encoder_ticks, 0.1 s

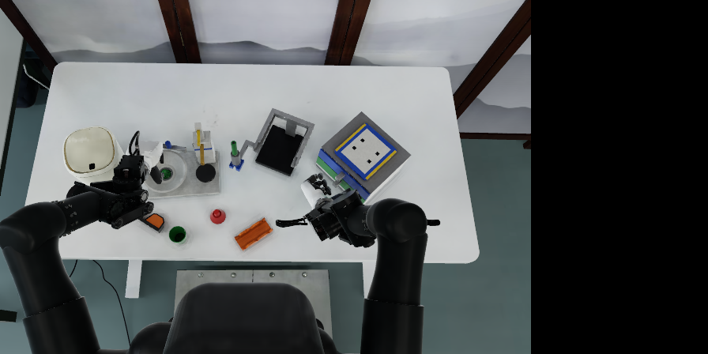R joints 98 -8 -60 86 -129 15 -11, 449 -250 58, 25 -75 -61, 22 66 -72, 57, tips -55 116 179, -60 191 193, -61 125 142, -81 131 131, -100 135 121. L joints -100 23 48 -80 35 13 26, 494 218 98, 2 -34 -94, 100 8 -1, 28, tips 44 110 194, 51 167 207, 49 121 147, 71 121 140, 92 120 134. Camera 59 -41 1165, 36 -1 -93, 0 -100 1
3161,1961,1370,3029,577,2216,1921,57,-55,116,179,-60,191,193,-61,125,142,-81,131,131,-100,135,121,909,2312,2589,1138,2448,2198,2343,28,44,110,194,51,167,207,49,121,147,71,121,140,92,120,134

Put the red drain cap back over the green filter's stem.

3161,1961,1370,3029,577,2216,1921,61,-55,116,179,-60,190,193,-61,125,142,-81,131,131,-100,135,121,907,2312,2589,1140,2447,2199,2344,35,44,110,194,51,166,206,49,121,147,71,121,140,92,120,134
